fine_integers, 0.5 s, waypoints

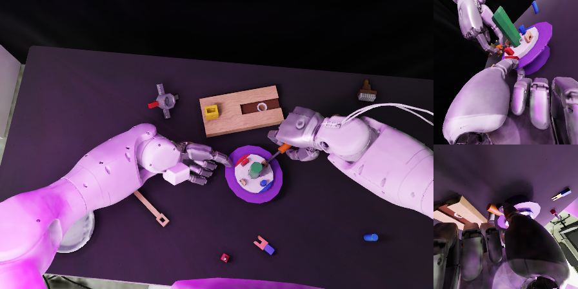R 482 -89 67, -3 3 -100, -71 -71 0, 13, tips -43 -85 195, -41 -106 196, -24 -78 97, -4 -79 90, 16 -86 80. L 432 34 50, -15 -99 -3, -5 4 -100, 1, tips -37 94 188, -38 103 188, -24 82 99, -5 83 92, 16 87 82. Camera 238 50 953, 26 3 -97, 11 -99 0
48180,-8943,6683,-28898,11944,531,1314,-4255,-8453,19535,-4098,-10610,19617,-2446,-7805,9671,-355,-7926,9026,1565,-8596,8001,43217,3418,4986,-1001,-21543,20819,149,-3734,9399,18777,-3816,10268,18788,-2435,8164,9901,-464,8276,9232,1573,8718,8177

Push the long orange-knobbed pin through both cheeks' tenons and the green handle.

47601,-8325,6765,-28926,11811,425,0,-4261,-8439,19543,-4097,-10608,19616,-2446,-7805,9671,-355,-7926,9026,1565,-8596,8001,43221,3438,4985,-1001,-21542,20820,0,-3748,9365,18798,-3821,10291,18801,-2438,8169,9895,-466,8280,9226,1573,8719,8177
